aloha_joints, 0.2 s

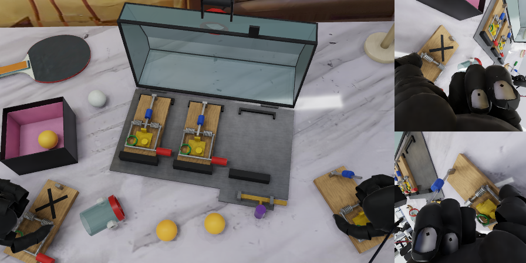R joints -38 -25 -1 -78 -133 -4 -65, 370 -279 45, 51 14 -85, 27 -96 0, 74, tips -80 -87 191, -72 -184 207, -50 -116 104, -25 -109 113, -14 -107 107. L joints 38 -11 0 -86 133 4 68, 334 327 88, 41 -14 -90, -34 -94 -1, 74, tips -46 93 214, -31 181 219, -23 116 122, -2 109 119, 11 106 111. Camera 158 -5 698, 47 4 -88, 2 -100 -4
[0.659, -0.197, -0.003, -1.501, 2.321, 0.062, 1.180, 0.78, -0.046, 0.093, 0.214, -0.031, 0.181, 0.219, -0.023, 0.116, 0.122, -0.002, 0.109, 0.119, 0.011, 0.106, 0.111, -0.663, -0.433, -0.021, -1.357, -2.318, -0.071, -1.127, 0.78, -0.080, -0.087, 0.191, -0.072, -0.184, 0.207, -0.050, -0.116, 0.104, -0.025, -0.109, 0.113, -0.014, -0.107, 0.107]

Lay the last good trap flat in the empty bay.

[0.659, -0.197, -0.003, -1.501, 2.321, 0.062, 1.180, 0.80, -0.046, 0.093, 0.214, -0.030, 0.180, 0.219, -0.023, 0.116, 0.122, -0.002, 0.109, 0.119, 0.011, 0.106, 0.111, -0.672, -0.452, -0.025, -1.333, -2.319, -0.060, -1.122, 0.81, -0.080, -0.087, 0.191, -0.071, -0.183, 0.207, -0.050, -0.116, 0.104, -0.025, -0.109, 0.113, -0.014, -0.107, 0.107]
